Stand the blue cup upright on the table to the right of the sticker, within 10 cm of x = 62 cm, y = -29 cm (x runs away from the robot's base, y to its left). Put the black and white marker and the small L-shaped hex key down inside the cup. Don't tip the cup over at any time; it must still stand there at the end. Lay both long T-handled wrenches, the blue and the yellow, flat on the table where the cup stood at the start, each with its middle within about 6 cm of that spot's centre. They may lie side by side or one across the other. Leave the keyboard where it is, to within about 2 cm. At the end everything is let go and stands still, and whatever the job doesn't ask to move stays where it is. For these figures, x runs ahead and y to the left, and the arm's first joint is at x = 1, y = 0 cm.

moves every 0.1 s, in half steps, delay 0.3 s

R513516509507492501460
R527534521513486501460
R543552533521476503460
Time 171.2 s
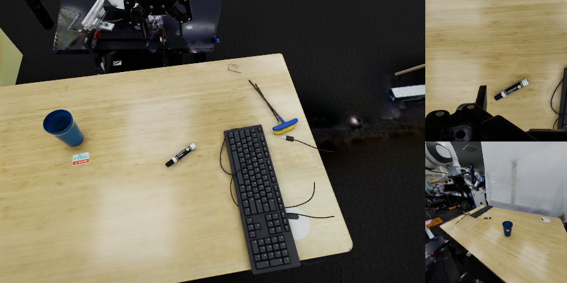C563 R470624386500600492599501510087e426509489

R555564540526472504469
R556560536526472504480
R559560533527472505490
R560560532527470505500
R556556528526470507500
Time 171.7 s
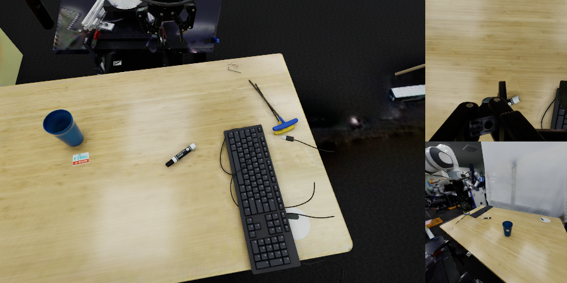C563 R476634393497600502597502524044e428511483

R556558528526468510500
R556560528528468511500
R554558526525470511500
R555560525523470513500
R556564528525468514500
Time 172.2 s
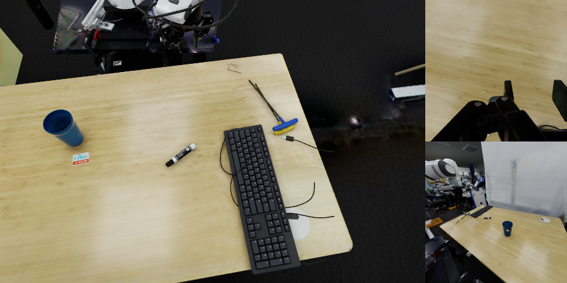C563 R485644400492598516592501539044e432514471

R553558525523470513500
R555560525522468514500
R555562525522468517500
R552558522521470516500
R555562522522470517500
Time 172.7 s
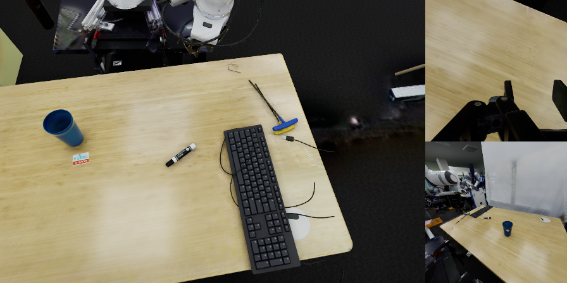C563 R495657408480594528582501557044e440523457

R555564522521468518500
R552560519521470518500
R557564520520470520500
R558566522518470521500
R555562519517470520500
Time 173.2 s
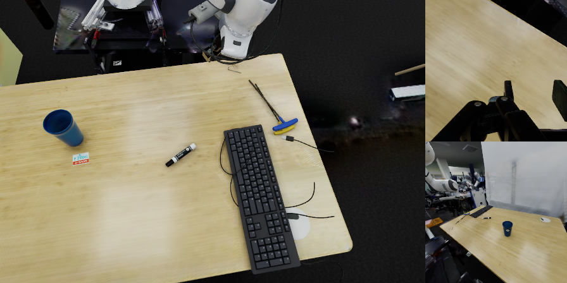C563 R503668414467588534572500570044e449534447

R555564519516470522500
R556566518514468523500
R553562515514470523500
R550560512513472522500
R546554508511474521500
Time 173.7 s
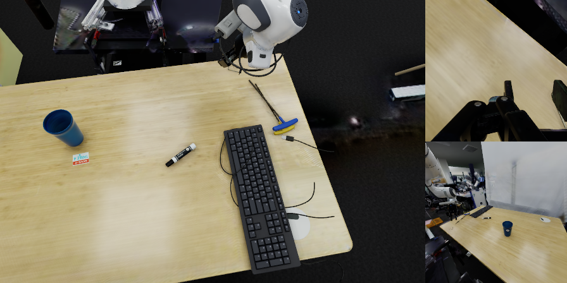C563 R512679422451579536558500582044e462551442

R540546503508478518500
R535538499507482517500
R529528494504484514500
R524522491502486513500
R521516492502488510500
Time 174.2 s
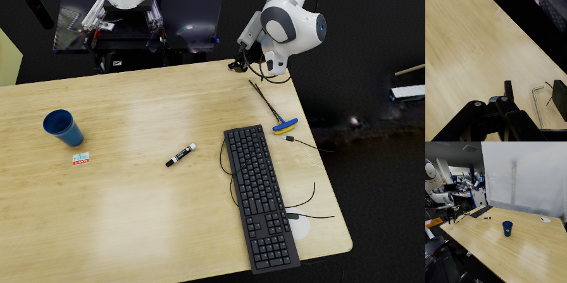C563 R520689428437571533545499589044e475568443

R518514492501490508500
R515512492501490508500
R514510491501490508500
R514510493501490508500
R512508492499492507500
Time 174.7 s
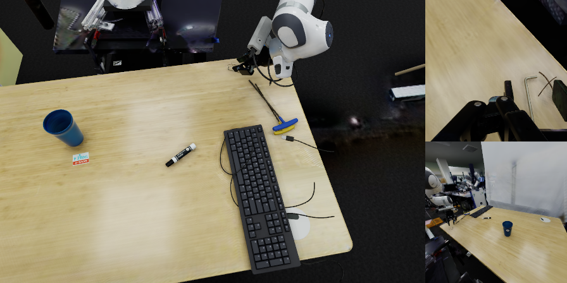C563 R523694429432567531540499591044e480579446

R508504491499492507500
R505500488499494504500
R502496486499496504500
R501494487
R501494487
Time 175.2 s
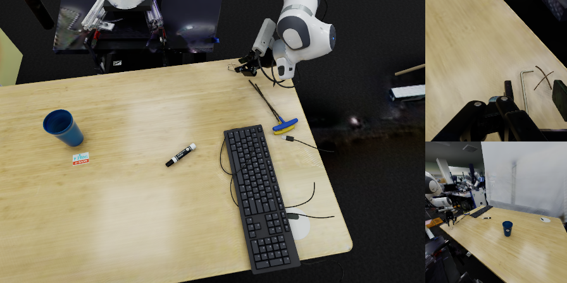C563 R525696430430565529538499593044e483584448

R501496490
R501498496
hold
hold
hold
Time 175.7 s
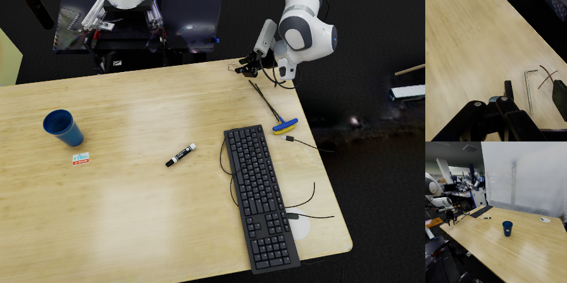C563 R525695428429564528537500593044e483586448

hold
hold
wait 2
R500512503500498497478
R500522506500498497478
R500526506498496496481
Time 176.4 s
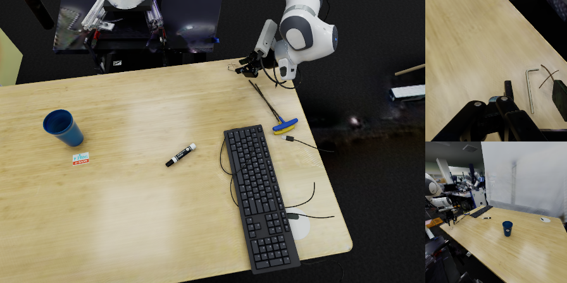C563 R525695428428564528536500593044e484587449

R503528505498496496491
R503526505
R503524505
R505524504
R504524501
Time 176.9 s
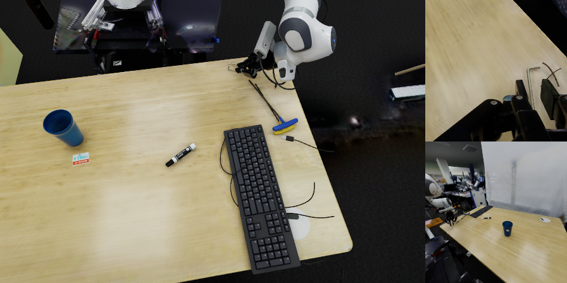C563 R525698429428564527535500594022e484588449

R506524500
R506524500
R508524499
R508520499
R510516498
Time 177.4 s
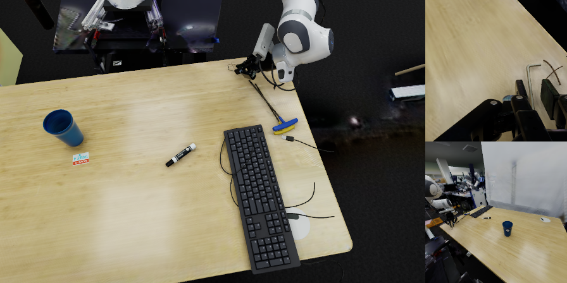C563 R524700429428564527535500594022e484589449

R510512498
R508510497
R508510497
R508510497
R507508498
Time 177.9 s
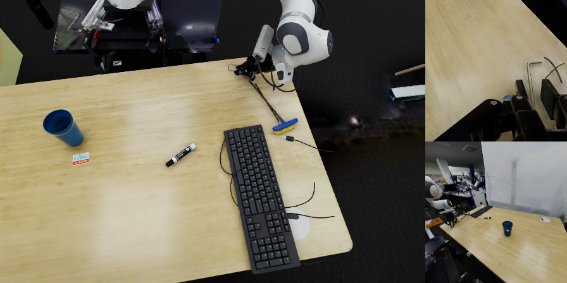C563 R524702429428564527535500594022e484590449

R506508500
R504508498
R503508500
R503508500
R503508500
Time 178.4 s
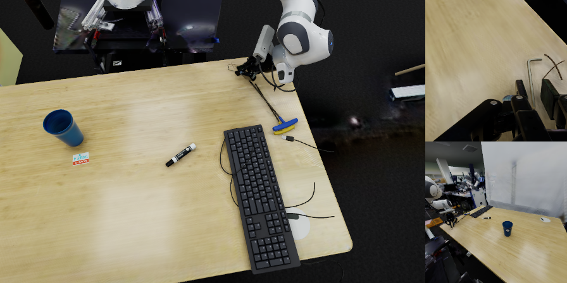C563 R525702429428565526534500594022e484590450

R503508500
R503508500
R503508500
R503508500
R503508500
R503506500
R503502500
R503502500500500497478
R503502500500500497478
R503502500500500497480
R497502500500502500491
R494502500
R494502500
R494502500
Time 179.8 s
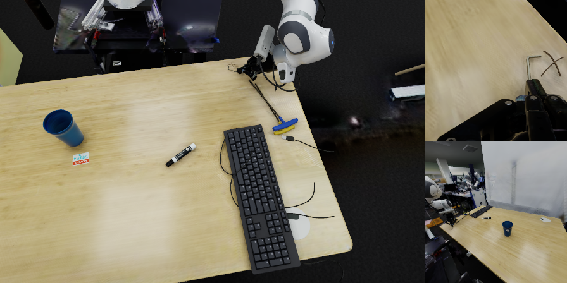C563 R526702429429565526534500594002e484589449

R494502500
R494502500
R494502500
R494502500
R494476500
R493452499
R465426485497506495498
R436402473496510489498
R406400465495514488498
R385404468496518489498
R378418481496518489498
R381430494496518489498
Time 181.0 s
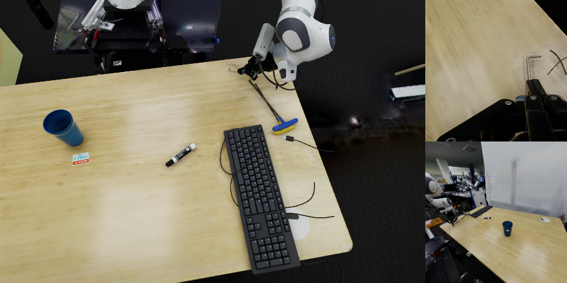C563 R523695421435572525536500593002e479578445

R384438502496518489498
R390440504496516489498
R391440503495518488498
R392440501495518488498
R394442500495518488498
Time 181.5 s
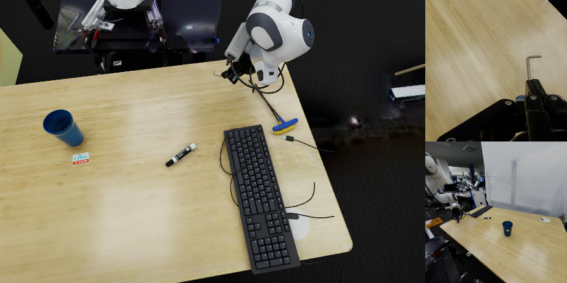C563 R506689411445579527544500590002e465558439

R394442497495516488498
R394444497495516488498
R396446497495516488498
R396446497495516488498
R398446495493516486498
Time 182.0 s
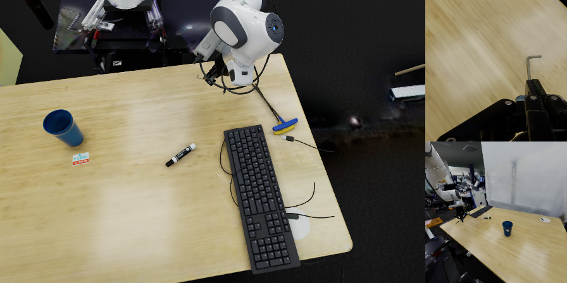C563 R490684404455585526552501585002e452544439

R401448498493516486498
R401448498493516486498
R399450497493516486498
R403450498494516489498
R403452498494516489498
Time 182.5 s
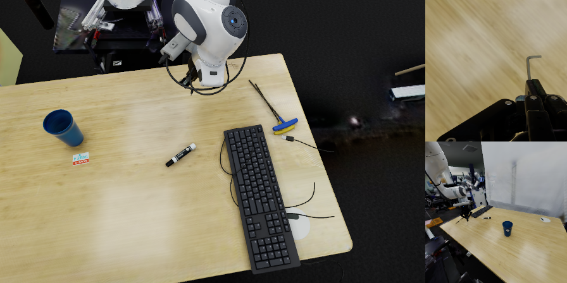C563 R476680396465590524558501581002e442535442

R405454496492516488498
R409456497493516486498
R408456499493516486498
R406456498492518488498
R411456499492516488498
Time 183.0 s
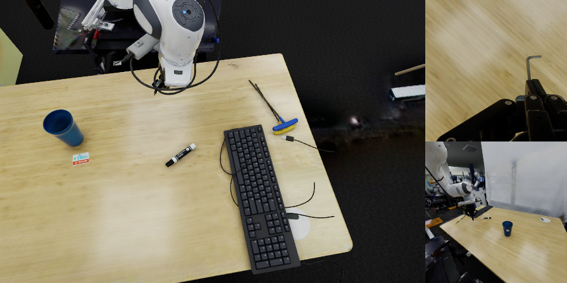C563 R459674387475595520565501576002e431528447

R412458497492516488498
R413458499492516488498
R416460498492516488498
R415462497492516488498
R416462496492516488498
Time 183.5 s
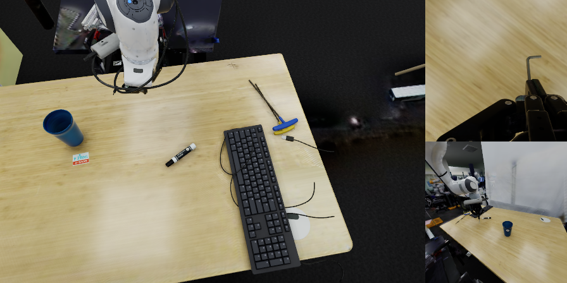C563 R443669379485598514571501570002e424524451

R418464497492516488498
R419464495491516486498
R419466495489516488498
R422468495489516488498
R422472495489516488498
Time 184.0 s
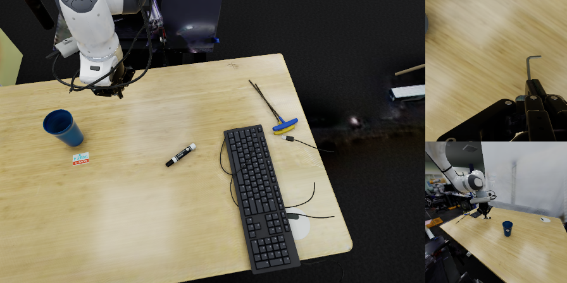C563 R428665371492599507577501564002e419521454

R423474494491516486498
R425476495492516488498
R423478491489516488498
R425480485489516488498
R428484482489516488498
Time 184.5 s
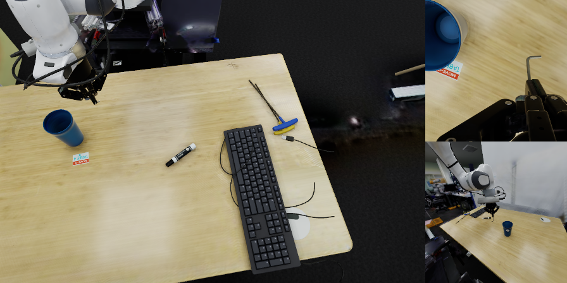C563 R412661364499600498582502557002e413521455

R431490482489514488498
R441498483492514488498
R452506485494512489498
R465510488496510489498
R478510491496508489498
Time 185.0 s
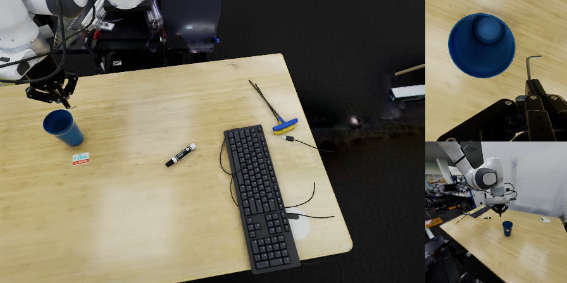C563 R397658358504599488587503550002e409521455

R486510495498506490498
R490508496498506490498
R493506499499506492498
R494506500499506492498
R496506502499506492498
